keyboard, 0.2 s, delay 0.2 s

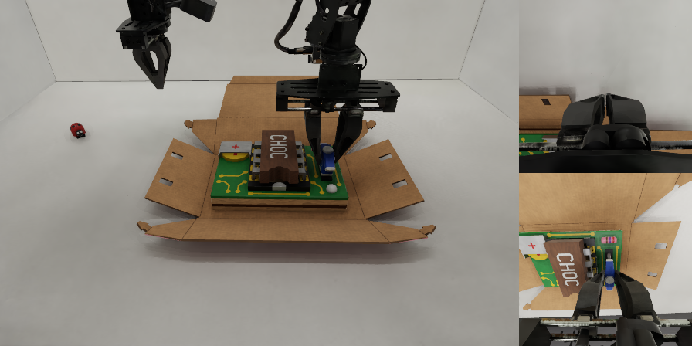R 95 250 384, 1 100 0, 100 -1 -6, 16. L -182 196 545, 0 100 1, 3 -1 100, 0. Camera 320, -1 60 80, 100 1 0

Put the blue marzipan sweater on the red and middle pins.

R> a1 f6 s1 x16
